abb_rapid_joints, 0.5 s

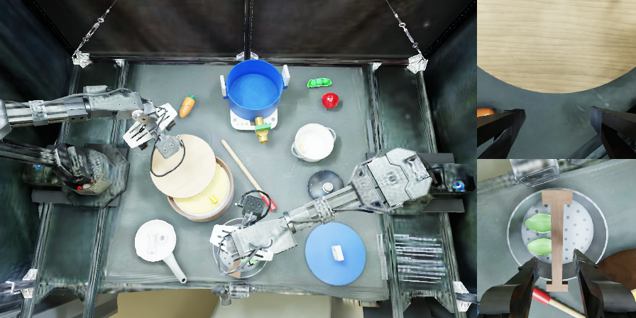R joints 22 33 -25 0 81 129, -207 8 95, 0 -1 -100, 27 96 -1, 39. L joints 25 -17 45 1 61 71, 107 262 91, 1 0 -100, -67 74 0, 62. Camera -211 12 924, 29 1 -96, 2 -100 0
T_ROB_R: MoveAbsJ [22.0,32.9,-24.7,-0.2,80.8,129.4], vmax, fine, tool0;
T_ROB_R: g_MoveTo 38.8;
T_ROB_L: MoveAbsJ [24.8,-17.0,44.7,1.0,60.9,70.8], vmax, fine, tool0;
T_ROB_L: g_MoveTo 61.9;

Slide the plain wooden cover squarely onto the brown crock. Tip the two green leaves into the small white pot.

T_ROB_R: MoveAbsJ [22.0,34.8,-20.6,-0.2,75.4,129.5], vmax, fine, tool0;
T_ROB_R: g_MoveTo 39.7;
T_ROB_L: MoveAbsJ [14.7,-13.2,42.4,1.0,59.5,60.9], vmax, fine, tool0;
T_ROB_L: g_MoveTo 62.9;
